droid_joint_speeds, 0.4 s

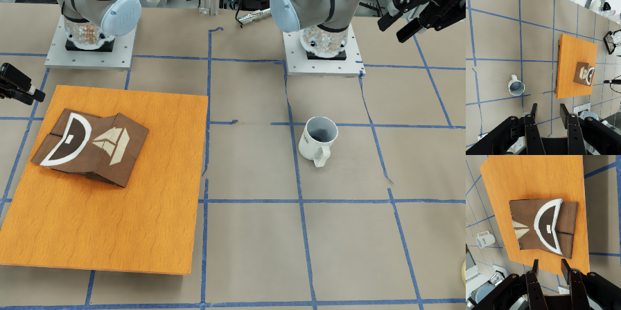R joints 51 -94 117 -86 -65 -33, 396 -374 198, -6 58 -81, -22 -80 -55, 43. L joints -67 -82 -84 -115 65 26, 436 294 447, 1 -46 -89, 0 -89 46, 43. Camera 869 5 799, -49 7 -87, 2 100 7

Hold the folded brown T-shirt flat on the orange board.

[0.01, 0.00, 0.00, -0.01, -0.01, 0.01, 0.51, 0.00, 0.00, 0.00, 0.00, 0.00, 0.00, 0.51]
